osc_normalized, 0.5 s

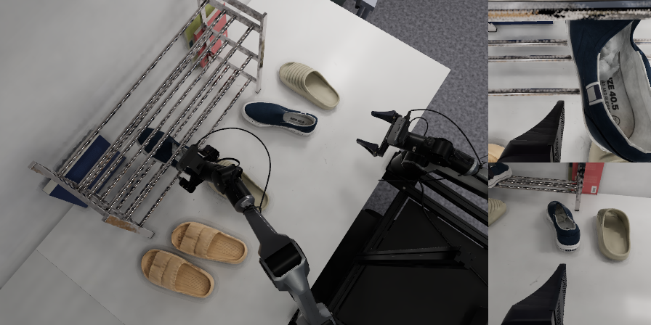R 174 -289 138, 92 6 -39, 10 -99 8, 100. L 561 134 124, 64 2 -77, 2 -100 -1, 99. Camera 266 277 1193, 15 -22 -96, -82 -58 0

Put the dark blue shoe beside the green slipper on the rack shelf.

[0.171, 0.047, -0.023, -0.015, 0.075, 0.045, -1.00, -0.332, 0.067, 0.163, -0.007, -0.016, -0.008, -1.00]
